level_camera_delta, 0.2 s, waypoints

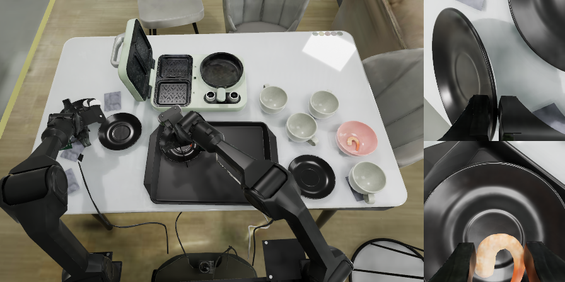R -106 801 400, -21 93 29, 80 -1 61, 36. L -453 785 453, -26 83 49, 36 55 -75, 5. Camera 856, -1 90 44, 100 1 0

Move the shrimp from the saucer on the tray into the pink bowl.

R558455504502507502495 L555468463505510501495
